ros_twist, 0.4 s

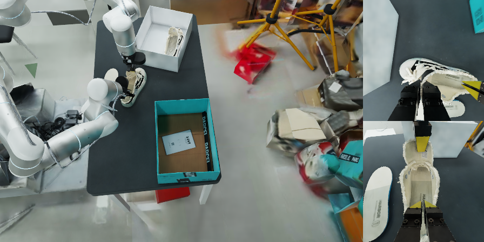R 691 -42 69, 19 49 -85, 93 -36 0, 2. L 729 77 122, 1 5 -100, -19 -98 -5, 4. Camera 937 -920 1392, 3 46 -89, 100 -7 0

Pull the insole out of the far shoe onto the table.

right_twist: {linear: {x: 0.008, y: 0.022, z: -0.045}, angular: {x: 0.00, y: 0.00, z: 0.00}}
right_gripper: {position: 0.042}
left_twist: {linear: {x: 0.000, y: 0.000, z: 0.000}, angular: {x: 0.00, y: 0.00, z: 0.00}}
left_gripper: {position: 0.000}
